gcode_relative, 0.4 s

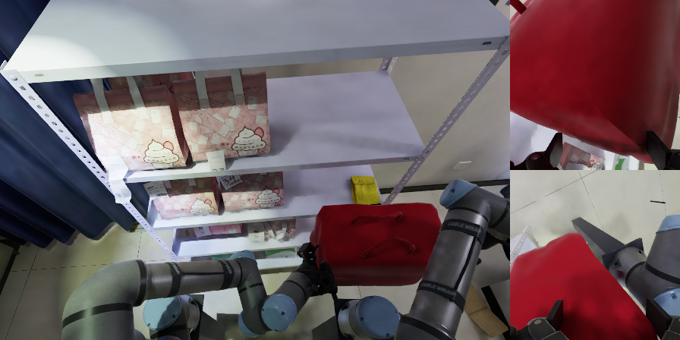R 159 -528 1246, -18 36 -91, -90 32 30, 88. L 161 -175 1187, 62 -49 -61, -79 -37 -49, 88. Camera -114 -5 2126, 55 5 -83, 3 -100 -4

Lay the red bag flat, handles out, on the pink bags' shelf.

T1 G91 G1 X-0.4 Y-0.3 Z1.4
T2 G91 G1 X0.2 Y-0.2 Z2.0
